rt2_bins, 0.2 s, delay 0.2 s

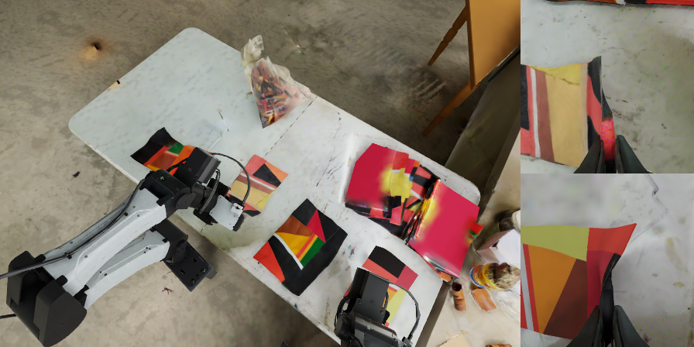R 202 -235 68, 30 -33 -89, -95 -11 -28, 9. L 181 189 81, 39 -32 -86, -92 -21 -34, 9. Camera 63 -25 787, 31 29 -90, 68 -74 0

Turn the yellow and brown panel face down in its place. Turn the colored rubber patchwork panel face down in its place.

0 126 128 124 128 132 128 238 124 128 120 127 133 129 238
